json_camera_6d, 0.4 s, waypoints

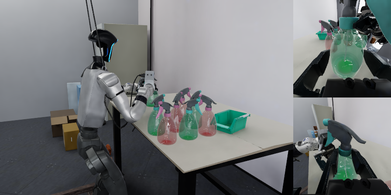R 29 -73 1303, 17 -21 96, 99 5 -16, 30. L 24 -21 1326, 57 27 -77, -82 11 -57, 77. Camera 409, 0 -98 -22
{"right": {"position": [0.029, -0.073, 1.303], "rotation": [0.011, -0.977, -0.215, 0.986, 0.046, -0.159], "gripper": 0.030}, "left": {"position": [0.024, -0.021, 1.326], "rotation": [0.066, -0.957, -0.283, -0.817, 0.111, -0.566], "gripper": 0.077}}

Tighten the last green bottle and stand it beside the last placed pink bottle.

{"right": {"position": [0.028, -0.075, 1.303], "rotation": [-0.006, -0.977, -0.215, 0.922, 0.077, -0.378], "gripper": 0.000}, "left": {"position": [0.022, -0.020, 1.324], "rotation": [0.095, -0.959, -0.269, -0.612, 0.157, -0.775], "gripper": 0.037}}
